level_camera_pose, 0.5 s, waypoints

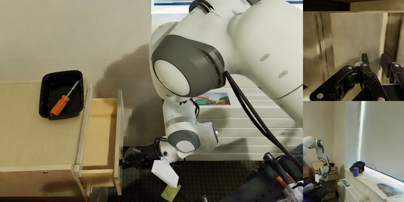R -101 859 457, -87 50 -4, -50 -87 -1, 27. Camera 741, 0 75 66, 100 0 0
R475715364413550496450413499027

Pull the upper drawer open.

R506717365416555496445416499026
